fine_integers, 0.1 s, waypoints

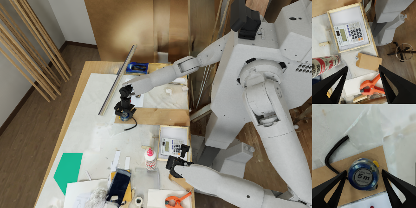R 658 78 28, 7 30 -95, 98 -18 2, 89. L 246 381 159, -6 -41 -91, -99 13 0, 80. Camera 293 750 1195, 12 -57 -82, -98 -22 0
65779,7814,2765,-22432,-18838,-3692,8921,24629,38118,15936,18440,-21023,3934,7956

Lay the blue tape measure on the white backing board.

65444,8270,2457,-22306,-18840,-3631,4996,24587,38104,15950,18513,-21017,3989,8026
